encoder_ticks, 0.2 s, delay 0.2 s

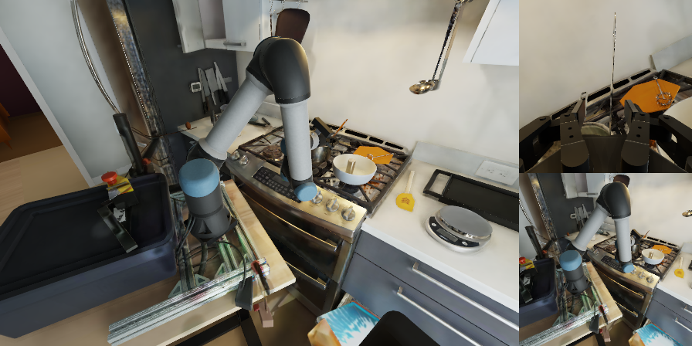R joints -215 -50 130 -250 -62 20, 613 -121 210, 98 -11 -15, -17 -89 -42, 46. Camera -239 -504 617, 58 59 -57, 70 -72 -3
-393,1481,3527,-798,1339,2276,46

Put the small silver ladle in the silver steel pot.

-416,1452,3576,-819,1362,2270,66
